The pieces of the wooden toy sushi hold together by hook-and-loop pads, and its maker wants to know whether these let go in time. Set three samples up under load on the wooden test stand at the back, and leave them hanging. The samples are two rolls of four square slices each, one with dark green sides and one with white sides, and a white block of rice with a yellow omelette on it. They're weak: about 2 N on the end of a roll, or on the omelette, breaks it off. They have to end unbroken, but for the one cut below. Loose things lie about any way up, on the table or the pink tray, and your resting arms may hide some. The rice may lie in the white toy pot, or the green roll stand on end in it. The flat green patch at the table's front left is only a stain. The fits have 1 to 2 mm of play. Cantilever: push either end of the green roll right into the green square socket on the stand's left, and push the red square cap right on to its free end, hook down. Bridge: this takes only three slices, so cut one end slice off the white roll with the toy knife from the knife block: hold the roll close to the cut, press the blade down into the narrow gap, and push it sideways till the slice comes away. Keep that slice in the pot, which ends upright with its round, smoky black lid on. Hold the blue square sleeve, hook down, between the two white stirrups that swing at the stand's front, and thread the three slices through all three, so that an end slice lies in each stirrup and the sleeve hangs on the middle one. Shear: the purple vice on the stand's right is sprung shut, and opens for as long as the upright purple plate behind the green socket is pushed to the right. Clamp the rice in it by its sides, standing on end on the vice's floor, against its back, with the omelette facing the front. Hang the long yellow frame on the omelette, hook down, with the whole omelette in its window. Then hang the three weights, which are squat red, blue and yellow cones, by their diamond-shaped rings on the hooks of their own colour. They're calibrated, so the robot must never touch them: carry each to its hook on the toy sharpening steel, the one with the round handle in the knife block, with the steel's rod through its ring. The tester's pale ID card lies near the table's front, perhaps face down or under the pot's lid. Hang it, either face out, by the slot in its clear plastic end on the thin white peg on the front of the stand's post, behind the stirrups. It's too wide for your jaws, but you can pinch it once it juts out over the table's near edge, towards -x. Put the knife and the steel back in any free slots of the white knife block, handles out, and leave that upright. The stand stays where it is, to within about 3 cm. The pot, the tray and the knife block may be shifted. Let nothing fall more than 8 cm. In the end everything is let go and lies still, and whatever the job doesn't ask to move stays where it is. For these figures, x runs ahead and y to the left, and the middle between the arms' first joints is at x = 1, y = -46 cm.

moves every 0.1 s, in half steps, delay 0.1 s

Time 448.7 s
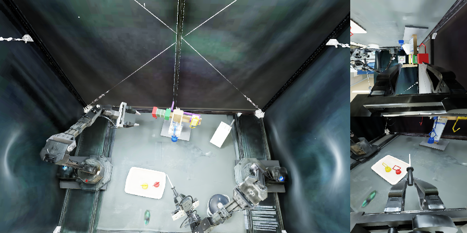C564 R509781274451540577586510550015 L458759371588548498502501600061

R495538444509472488490
R492540450506472488490
R490542457506474488490
R490542470504480489490
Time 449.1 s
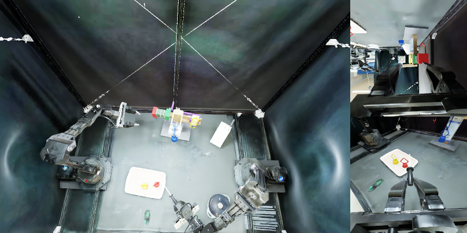C564 R507784265441541570578505563015 L458759371588548498502501600061

R491544482504486492490
R494544495504492495490
R496544501504496495490
R498536504504498495490
